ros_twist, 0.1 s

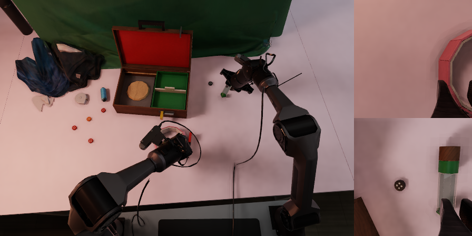R 519 -186 60, 30 14 -94, -54 -79 -29, 15. L 248 110 79, 24 27 -93, 74 -68 0, 26. Camera -2 56 903, 42 -1 -91, -7 -100 -2

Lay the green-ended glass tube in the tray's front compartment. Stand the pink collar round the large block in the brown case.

right_twist: {linear: {x: 0.022, y: -0.001, z: -0.042}, angular: {x: 0.00, y: 0.00, z: 0.00}}
right_gripper: {position: 0.046}
left_twist: {linear: {x: 0.018, y: 0.012, z: -0.041}, angular: {x: 0.00, y: 0.00, z: -0.02}}
left_gripper: {position: 0.026}
